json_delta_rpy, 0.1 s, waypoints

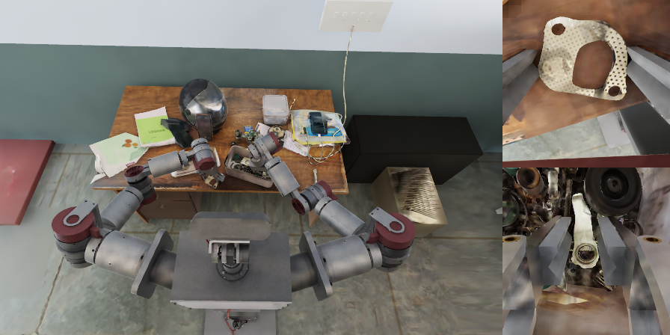R 472 -109 46, 28 -16 -95, -15 -98 12, 20. L 444 147 5, 7 -2 -100, -30 -95 0, 66. Camera -179 -34 1234, 50 -1 -87, 1 -100 2

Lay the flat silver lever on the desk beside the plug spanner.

{"right": {"position": {"x": -0.3, "y": 0.0, "z": 10.1}, "rotation": {"roll": 0.0, "pitch": 0.1, "yaw": -0.1}, "grip": 0.00}, "left": {"position": {"x": 0.7, "y": 2.0, "z": 7.8}, "rotation": {"roll": 0.1, "pitch": 0.1, "yaw": 0.9}, "grip": 0.69}}
